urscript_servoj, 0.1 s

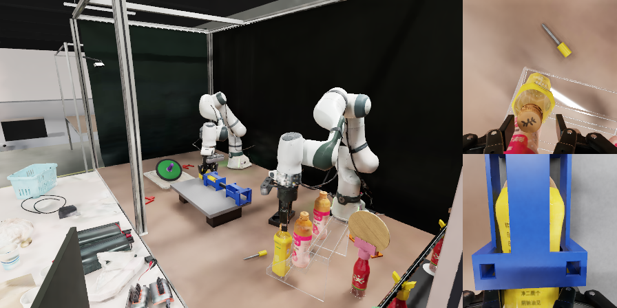R joints -10 36 55 -107 -40 122 -29, 500 -146 137, 4 -6 -100, 100 1 4, 56. L joints -4 14 13 -109 -3 124 67, 605 626 215, 0 1 -100, -83 -56 0, 54. Camera 1284 1222 755, -56 -78 -28, -82 58 0
servoj([-0.1798, 0.6333, 0.9615, -1.8615, -0.6967, 2.1370, -0.5052]) # right
rq_move(92) # right
servoj([-0.0772, 0.2496, 0.2346, -1.9061, -0.0603, 2.1608, 1.1730]) # left
rq_move(99) # left

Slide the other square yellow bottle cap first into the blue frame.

servoj([-0.1813, 0.6331, 0.9621, -1.8649, -0.6968, 2.1411, -0.5047]) # right
rq_move(207) # right
servoj([-0.0694, 0.2784, 0.2304, -1.8758, -0.0813, 2.1583, 1.1883]) # left
